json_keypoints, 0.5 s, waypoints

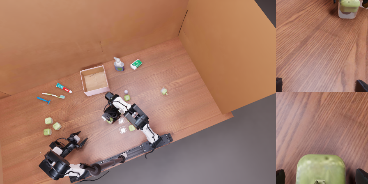R 285 1 43, -34 55 -76, 87 50 -3, 67. L 240 224 51, 42 -81 -41, -89 -47 1, 70. Camera 3 -113 1429, 28 -11 -95, -37 -93 0
{"right": {"points": [325.5, -65.1, 134.9, 247.2, -20.8, 44.3, 322.6, 22.5, 42.1]}, "left": {"points": [189.6, 321.0, 100.1, 200.6, 202.9, 51.5, 279.9, 244.6, 50.7]}}

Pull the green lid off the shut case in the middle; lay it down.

{"right": {"points": [325.5, -65.1, 134.9, 252.9, -17.5, 44.2, 316.8, 19.2, 42.3]}, "left": {"points": [189.6, 321.0, 99.8, 200.3, 202.7, 51.5, 280.3, 244.8, 50.7]}}
